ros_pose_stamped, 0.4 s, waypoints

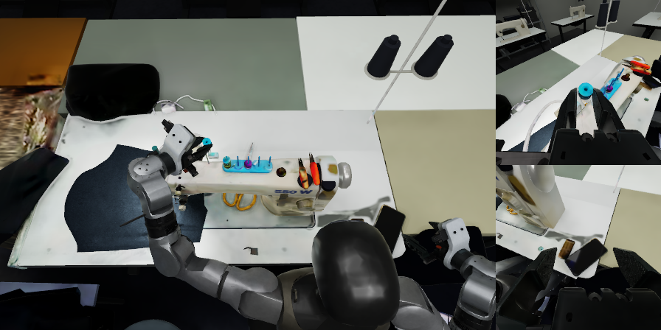R 162 -278 184, 72 32 -61, 37 -93 -5, 82. L 334 257 337, 67 -64 -39, -71 -70 -7, 20. Camera -24 157 937, 45 0 -90, 0 -100 0
right_pose: {position: {x: 0.1617, y: -0.2781, z: 0.1842}, orientation: {x: -0.883, y: -0.160, z: -0.429, w: 0.105}}
right_gripper: {position: 0.0822}
left_pose: {position: {x: 0.3340, y: 0.2574, z: 0.3366}, orientation: {x: 0.762, y: -0.340, z: 0.520, w: 0.186}}
left_gripper: {position: 0.0196}

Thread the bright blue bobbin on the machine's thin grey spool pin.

right_pose: {position: {x: 0.1618, y: -0.2781, z: 0.1843}, orientation: {x: -0.883, y: -0.160, z: -0.429, w: 0.105}}
left_pose: {position: {x: 0.3384, y: 0.2672, z: 0.3301}, orientation: {x: 0.818, y: -0.293, z: 0.465, w: 0.168}}
left_gripper: {position: 0.0000}
